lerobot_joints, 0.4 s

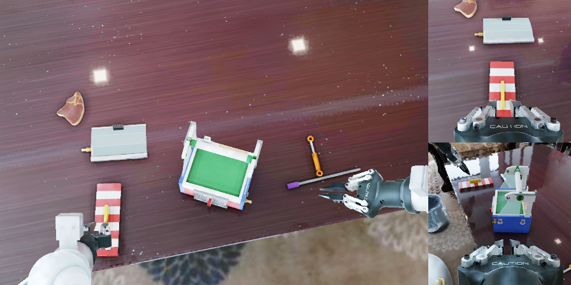R joints -8 2 -49 107 54 -3 -38, 399 -234 178, 33 69 -64, 90 -44 0, 12. L joints -8 -20 71 -117 -106 20 -43, 443 247 78, 49 -9 -87, -16 -99 0, 23. Camera 183 38 1148, 35 -7 -93, -19 -98 0
{"right_j1.pos": -8.2, "right_j2.pos": 2.4, "right_j3.pos": -49.3, "right_j4.pos": 107.2, "right_j5.pos": 53.6, "right_j6.pos": -2.9, "right_j7.pos": -37.6, "right_grip.pos": 12, "left_j1.pos": -8.2, "left_j2.pos": -19.9, "left_j3.pos": 70.8, "left_j4.pos": -117.4, "left_j5.pos": -105.9, "left_j6.pos": 20.1, "left_j7.pos": -43.2, "left_grip.pos": 22}

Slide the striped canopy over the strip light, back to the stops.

{"right_j1.pos": -8.2, "right_j2.pos": 2.4, "right_j3.pos": -49.3, "right_j4.pos": 107.2, "right_j5.pos": 53.6, "right_j6.pos": -2.9, "right_j7.pos": -37.6, "right_grip.pos": 12, "left_j1.pos": -7.0, "left_j2.pos": -22.5, "left_j3.pos": 71.4, "left_j4.pos": -114.6, "left_j5.pos": -105.2, "left_j6.pos": 18.7, "left_j7.pos": -43.1, "left_grip.pos": 23}
